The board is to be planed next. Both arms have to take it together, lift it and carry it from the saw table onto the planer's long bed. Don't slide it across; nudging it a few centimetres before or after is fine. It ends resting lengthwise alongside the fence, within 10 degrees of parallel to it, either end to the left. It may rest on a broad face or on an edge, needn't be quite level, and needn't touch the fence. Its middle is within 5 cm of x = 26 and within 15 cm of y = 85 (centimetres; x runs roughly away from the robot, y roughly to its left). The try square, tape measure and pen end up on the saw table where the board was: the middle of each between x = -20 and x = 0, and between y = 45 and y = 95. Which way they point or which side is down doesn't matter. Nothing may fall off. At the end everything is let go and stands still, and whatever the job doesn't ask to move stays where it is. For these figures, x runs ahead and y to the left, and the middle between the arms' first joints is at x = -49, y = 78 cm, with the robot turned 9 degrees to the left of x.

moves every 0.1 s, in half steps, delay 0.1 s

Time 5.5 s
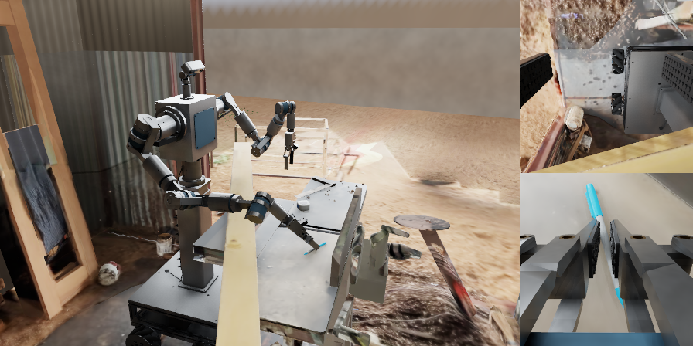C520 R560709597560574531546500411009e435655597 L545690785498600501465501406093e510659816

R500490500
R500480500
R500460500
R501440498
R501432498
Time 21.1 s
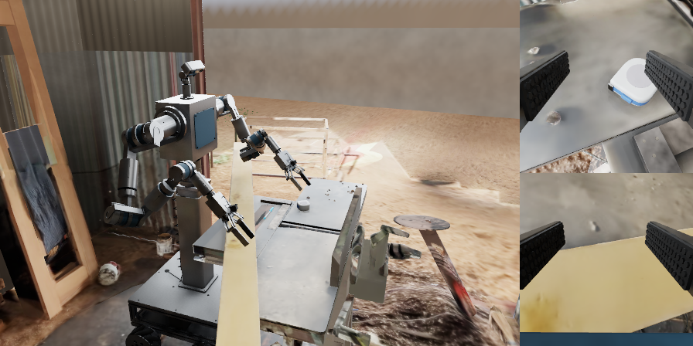C520 R494687566565569468471484406076e376675597 L563688707559564452435503424070e499670816

R468504408491544463514e408516572 L533504523485522480507
R463504415493536464508e410508572 L523502529482520484505e461498604
R458504424493528467505 L512500533483518486506e455492602
R456504433493522467500 L505502539480516490505
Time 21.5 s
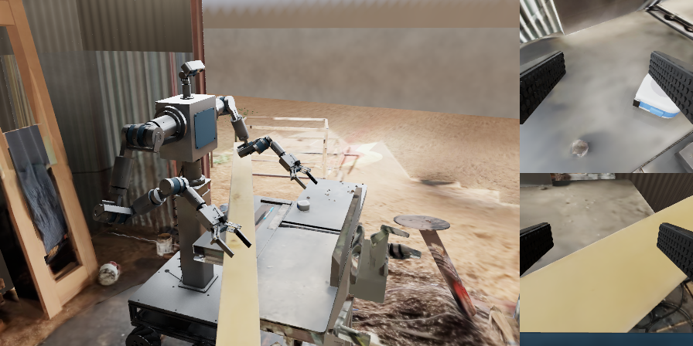C520 R488687546568547444439492421091e359679612 L570687711559548435424505435076e493669840

R454504439496516466500 L496498548479516491507
R454504441498512468500 L487496556479516494505
R453504443502508466500 L476492563480514497507
R454506446506504464500 L468492569480514500505
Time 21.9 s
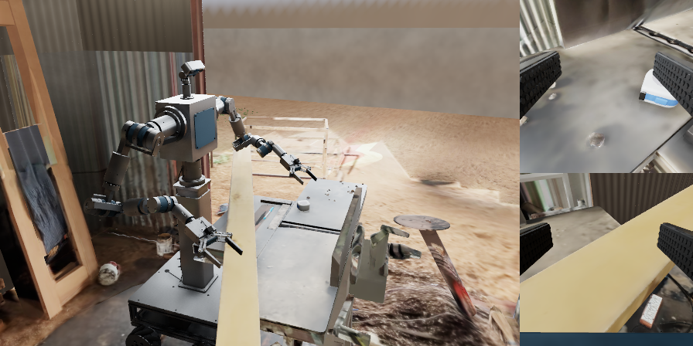C520 R479687533570528435431508429091e345676623 L568685721553533422417500444082e484663861

R454510446511502460500 L455488579480516502508e456432595
R455512444516502457500 L449484587479516504506
R459518445524500453500 L437482593481514505507
R465522444531498451500 L429482597483512509505
